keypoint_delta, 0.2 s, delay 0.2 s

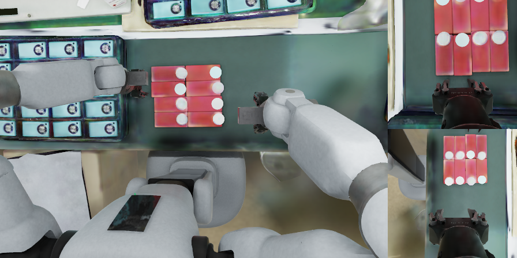R 78 910 -21, -14 99 0, -2 0 100, 72. L -300 1054 73, 10 99 -1, 1 -1 -100, 54. Camera 1215, -12 99 -8, 99 12 0

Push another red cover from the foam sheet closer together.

R500500500 L509504512500501505500500496
